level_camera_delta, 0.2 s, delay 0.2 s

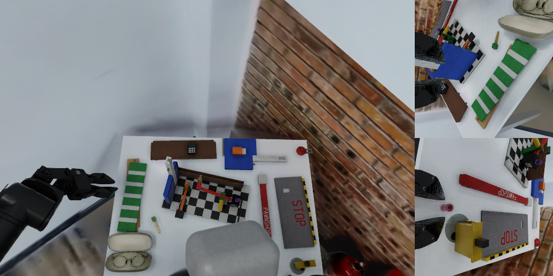R 329 1230 -19, -10 61 79, 99 -1 13, 27. L -298 1022 281, 57 80 19, -50 15 86, 24. Camera 1248, 2 91 41, 100 -2 0

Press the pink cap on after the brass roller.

R498507510500499500501 L500500500500500500501
